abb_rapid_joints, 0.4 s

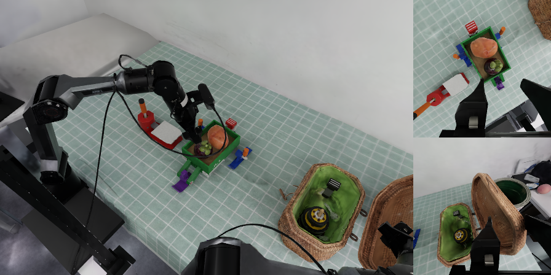R joints -57 83 -72 45 49 -58, 310 -560 278, 75 -21 -63, -29 -96 -4, 66. L joints -43 104 -100 3 73 -9, 320 18 203, 23 -16 -96, -56 -83 0, 75. Camera -67 -331 826, 49 38 -79, 61 -79 -1
T_ROB_R: MoveAbsJ [-57.0,83.0,-72.1,44.9,49.5,-58.4], vmax, fine, tool0;
T_ROB_R: g_MoveTo 66.0;
T_ROB_L: MoveAbsJ [-42.9,104.3,-99.9,2.6,73.3,-9.1], vmax, fine, tool0;
T_ROB_L: g_MoveTo 74.9;

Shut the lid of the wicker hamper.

T_ROB_R: MoveAbsJ [-41.0,67.4,-56.6,37.3,37.5,-61.5], vmax, fine, tool0;
T_ROB_R: g_MoveTo 66.2;
T_ROB_L: MoveAbsJ [-43.1,104.4,-99.7,2.6,73.3,-9.4], vmax, fine, tool0;
T_ROB_L: g_MoveTo 75.4;
